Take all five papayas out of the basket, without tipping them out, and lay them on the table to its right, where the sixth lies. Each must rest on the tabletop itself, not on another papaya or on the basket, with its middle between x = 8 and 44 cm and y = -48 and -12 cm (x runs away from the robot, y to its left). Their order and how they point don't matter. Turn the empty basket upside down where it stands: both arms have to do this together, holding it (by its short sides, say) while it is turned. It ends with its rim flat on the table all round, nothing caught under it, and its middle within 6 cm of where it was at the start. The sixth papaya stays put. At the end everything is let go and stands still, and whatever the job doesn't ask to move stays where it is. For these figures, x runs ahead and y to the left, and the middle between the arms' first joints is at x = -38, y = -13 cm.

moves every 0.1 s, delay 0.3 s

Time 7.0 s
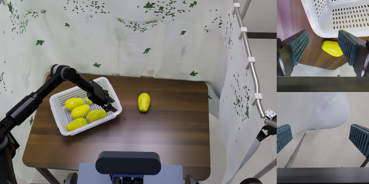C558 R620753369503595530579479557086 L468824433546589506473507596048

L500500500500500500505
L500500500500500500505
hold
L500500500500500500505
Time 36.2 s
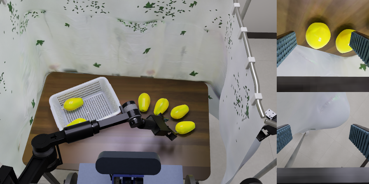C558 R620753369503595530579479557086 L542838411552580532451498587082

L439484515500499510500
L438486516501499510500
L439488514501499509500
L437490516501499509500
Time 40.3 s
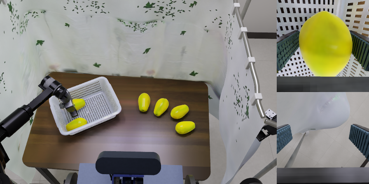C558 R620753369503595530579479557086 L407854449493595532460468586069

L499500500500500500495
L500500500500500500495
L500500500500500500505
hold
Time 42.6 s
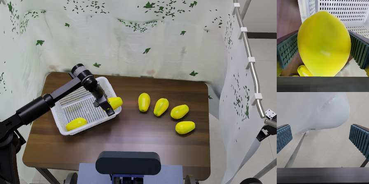C558 R620753369503595530579479557086 L465824432513596524456484588066

L559517483498501494500
L559519484498501494500
L558520483498501495500
L558520483498501495500
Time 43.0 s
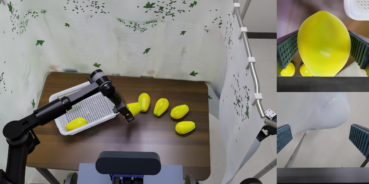C558 R620753369503595530579479557086 L488828426521595522455490589066

L551520485498501495500
L543521488498501496500
L529526492499501497500
L515530498
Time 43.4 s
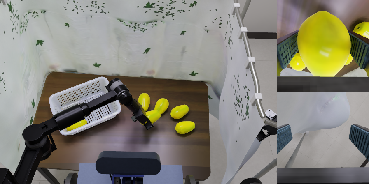C558 R620753369503595530579479557086 L515837418530594518456497590066

L506525500
L503517501
L503513499
L502511500
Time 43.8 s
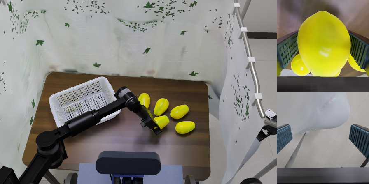C558 R620753369503595530579479557086 L525848416533593516456500590066

L501506500500500500519
L501501500500500500519
L500500500500500500517
L500500500500500500508
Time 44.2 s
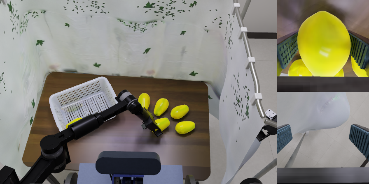C558 R620753369503595530579479557086 L526853416533593516456500590067

hold
hold
hold
hold
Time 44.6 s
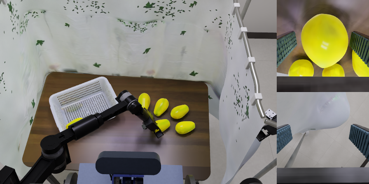C558 R620753369503595530579479557086 L526854416533593516456500590082

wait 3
L499494499
L498488499
L493476499
L487467499499500500500
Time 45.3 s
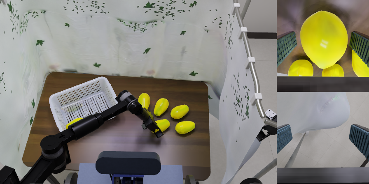C558 R620753369503595530579479557086 L526854415533593516456500590082

L474465500497501501500
L460465504496501501500
L452469504495501501500
L445475506494501502500
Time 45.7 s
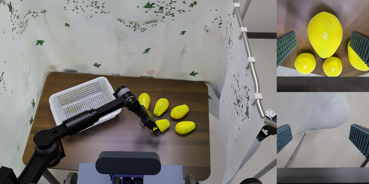C558 R620753369503595530579479557086 L524845414533593515457501590082

L443483505494502501500
L440490505494501501500
L437495507494500502500
L439499506494501502500
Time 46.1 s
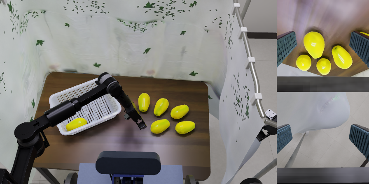C558 R620753369503595530579479557086 L501831416531595506459508591082

L438500506494501501500
L439500505494501501500
L439500505494501501500
L439500505494501501500
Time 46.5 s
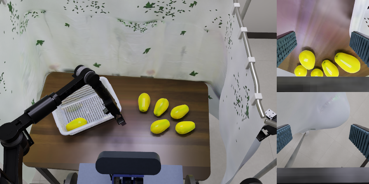C558 R620753369503595530579479557086 L475830419529596496461515591082

L439500505493501502500
L440501505493501502500
L440505505494500501500
L442508503494501501500
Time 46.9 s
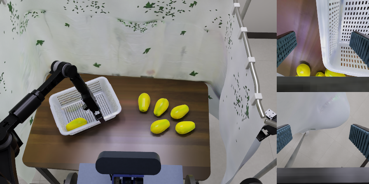C558 R620753369503595530579479557086 L449830421526596487464522591082

L450510503495501501500
L458511503496500501500
L473508502497500501500
L484505501498500501500
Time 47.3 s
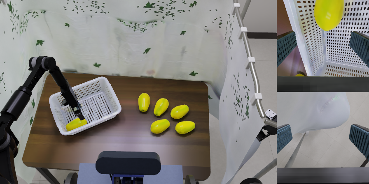C558 R620753369503595530579479557086 L423831425524595478465529589082

L493502501
hold
hold
hold
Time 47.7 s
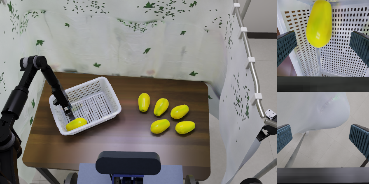C558 R620753369503595530579479557086 L413834426523594475465532588082

hold
L502504498500502499500
L503509496500503498500
L507518493501505497500
L509525491502507496500
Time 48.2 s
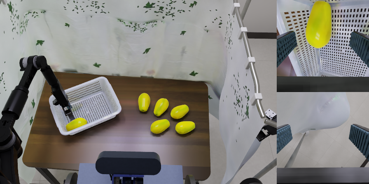C558 R620753369503595530579479557086 L413834426523594474466532588082

L508527491501504497500
L508527492
L505522498501501500500
L502516504
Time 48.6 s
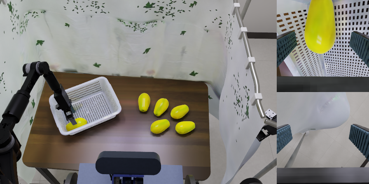C558 R620753369503595530579479557086 L416843423525593474475532591082

L502513503502500501500
L502512501
L501506500500500500495
L501501500500500500495
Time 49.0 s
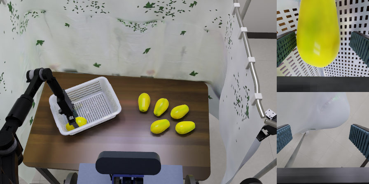C558 R620753369503595530579479557086 L418851422525594475476531592082

L501500500500500500495
L500500500500500500490
L500500500500500500490
L500500500500500500490
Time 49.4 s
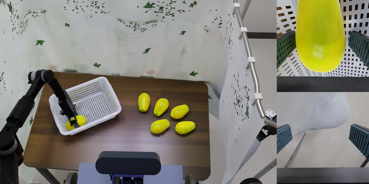C558 R620753369503595530579479557086 L418854422525594476476530592079

L500500500500500500490
L500500500500500500490
L500500500500500500495
L500500500500500500495
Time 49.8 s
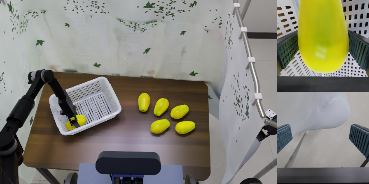C558 R620753369503595530579479557086 L418854422525594476476530592066

L500500500500500500495
L500500500500500500505
hold
hold
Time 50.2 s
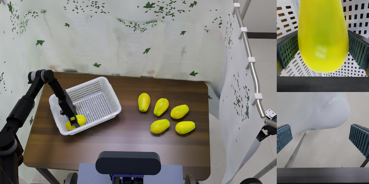C558 R620753369503595530579479557086 L418854422525594476476530592066

R501495501500501501500 L500494500
R502491502501502503500 L500488500
R503480504502505506500 L501474501
R504470507503507509500 L502462501
R505457509505508512493 L511457501502498500500
R506448510505511514493 L521456501503496501500
R504442511506512516491 L534462501504495502500
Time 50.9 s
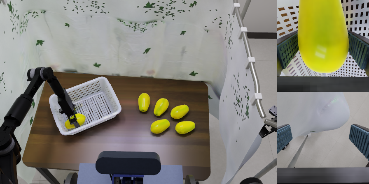C558 R621748370500595532583482554086 L418849421524594475476531592066

R502438511506512517500 L547467502505494502500
R499437510506512517494 L555478502505493502500
R497437509506512517495 L559489501505493502500
R493437509506511516493 L560496502506494502500
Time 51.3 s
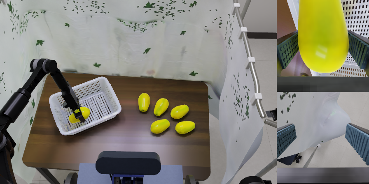C558 R624724375484590542593500536077 L430829422524595481468526591066

R490437509505510514500 L561499502506494502500
R478442508505506509493 L562500501505494502500
R469446507505503505495 L563500500505494502500
R455460506504496494493 L560506500505493503500
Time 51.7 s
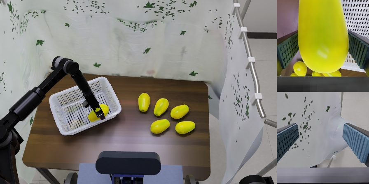C558 R622697379472580553596521519069 L455825422523597492456518588066

R445472505504490484500 L561512499505494503500
R441486504504487478493 L555524499505494502500
R438495504504484474500 L550535499505494502500
R436501504504482473494 L540537498504495502500
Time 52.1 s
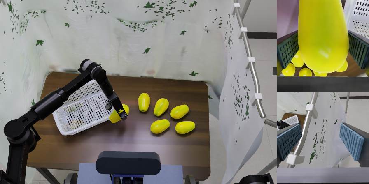C558 R610678382470575558595523519062 L478825422520598501447510584066

R436505503504482472500 L531535498504496502500
R438507503504482472494 L518533498
R438509503505482473500 L507533501
R440510502505483475495 L504525500
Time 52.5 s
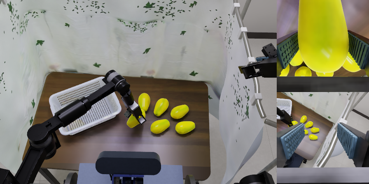C558 R580674385488581558587481545053 L500839423516598511438501579066

R444511502505484477500 L501517501
R453510502504486481500 L502513500
R464508501503489485500 L502510500
R476505501503494490500 L501505500500500500520
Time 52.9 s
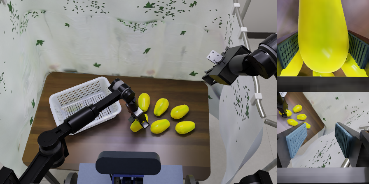C558 R555678387503579561558449563046 L503852423515598512437500578066

R485503501502497495500 L500501499500500500520
R494501500501498498500 L499500500500500500517
L500500500500500500507
hold
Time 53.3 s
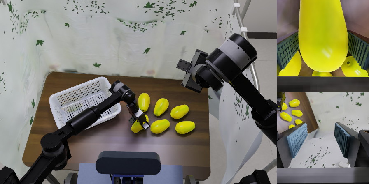C558 R541681388510575565538437567045 L504854423515598513437500578068

hold
hold
hold
L500496501
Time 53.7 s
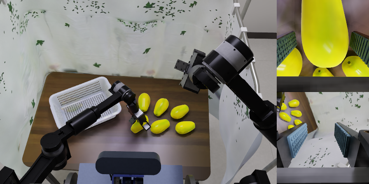C558 R540681388510575566537436567045 L504854423515598513437500578082

L500493501500499499500
R497503501499499499500 L499481499500500500500
R495505502499499498500 L497470496
R491511504498498496500 L499463501499498495500
R486516506497497495500 L502461505498496489500
R480523508495496494500 L508468510496493480500
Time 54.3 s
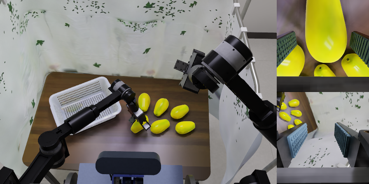C558 R539682388510575566535436568045 L504850422515598512437500578082

R476529509495495492500 L511476516494489473500
R473534511495494491500 L512482517494484470500
R471537512494493491500 L509486518493481469500
R470539513494493492500 L506489516492479469495
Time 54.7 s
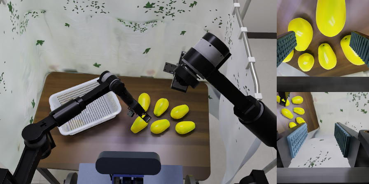C558 R534688390512577563528437572045 L507835424532594510434514574082

R470540513495493492500 L504490516492477471495
R471541513495493492500 L502492512490475473495
R472540513495493493500 L498494512489474475494
R474541513495493495500 L496495509488473477493
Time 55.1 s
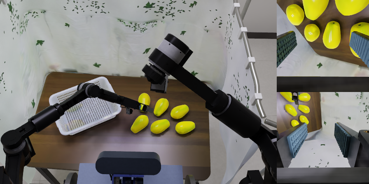C558 R522703396516580557512441580045 L512828431568572514433553552082

R475543513494493497500 L494496507486472478495
R478543515493493499500 L490497505485472481494
R479544515493493500500 L488499503483472483500
R481545515492494501500 L486498501484473486495
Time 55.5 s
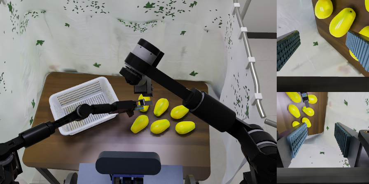C558 R509723403518583553496447585045 L513823436582544537449585511072

R490526508495497501500 L490500500490483493500
R491526509495497502500 L487505498485480492500
R486539514493495504500 L481501496482475493500
R485546515492495504500 L477502493481473495500
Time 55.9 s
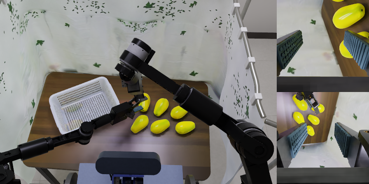C558 R501740409513588545488456589045 L508822437573537558472593476066

R486547514493496504500 L474502489482474499495
R488548514493496504500 L472502486483477503495
R488548512493494504500 L465503482483478507490
R488549510493494504500 L459503480483478511493
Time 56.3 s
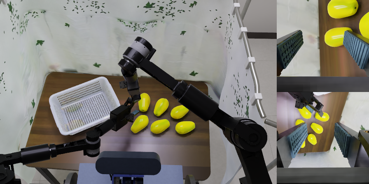C558 R495756415505593538484464592045 L498824435551550570495583445065

R488548508494493503500 L452502477484480514491
R487549507495492503500 L447501474483482517500
R484549504495492504500 L444500474482483517493
R482548501495492504500 L443499475483485516495
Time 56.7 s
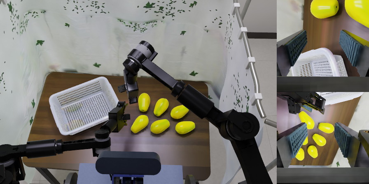C558 R490776421496596529478471593045 L482826428519572567507567426054

R480546497496493505500 L443500474482485513494
R477546494496494507500 L442500475482483511500
R472542491496496508500 L445498478483483509500
R470539490495499510500 L448497479483482507500
